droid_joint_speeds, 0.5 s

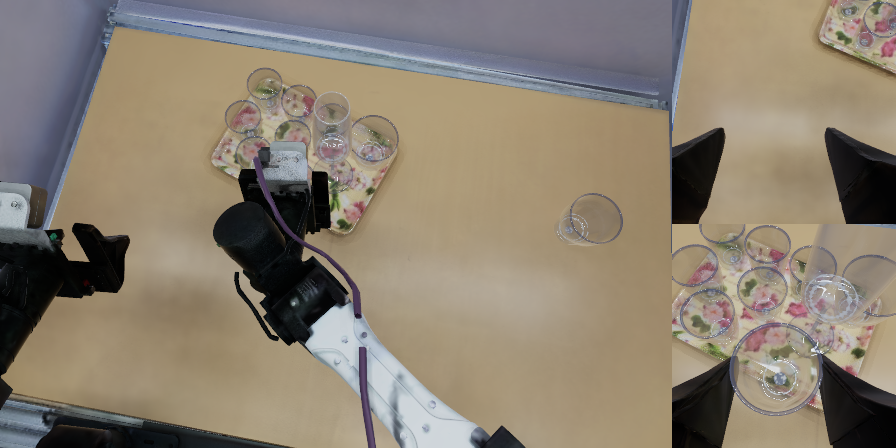R joints 52 123 95 -1 43 18, 439 83 145, 92 9 -37, 11 -99 4, 62. L joints 3 51 47 -26 -1 0, 299 327 209, 85 8 -52, 9 -100 0, 82. Camera 234 -11 757, 24 4 -97, 16 -99 0

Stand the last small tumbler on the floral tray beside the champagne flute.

[-0.02, 0.08, 0.05, 0.05, -0.03, -0.01, 0.46, 0.00, 0.00, 0.00, 0.00, 0.00, 0.00, 0.00]
